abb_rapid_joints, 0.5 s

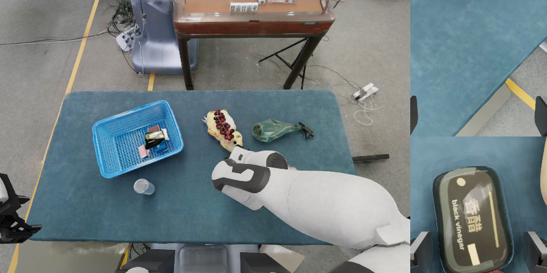R joints -13 23 30 -147 41 182 -138, 464 -126 22, 20 22 -95, 90 -43 9, 67. L joints 24 -40 15 -152 11 112 35, 253 471 309, 0 0 -100, -75 -66 0, 85. Camera 271 -22 872, 36 4 -93, 3 -100 -3
T_ROB_R: MoveAbsJ [-13.1,22.7,30.0,-147.1,41.4,182.1,-137.8], vmax, fine, tool0;
T_ROB_R: g_MoveTo 66.5;
T_ROB_L: MoveAbsJ [24.4,-40.5,14.8,-152.4,10.5,112.4,35.4], vmax, fine, tool0;
T_ROB_L: g_MoveTo 84.9;

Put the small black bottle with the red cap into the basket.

T_ROB_R: MoveAbsJ [-13.1,22.8,30.0,-147.1,41.2,182.2,-137.2], vmax, fine, tool0;
T_ROB_R: g_MoveTo 44.0;
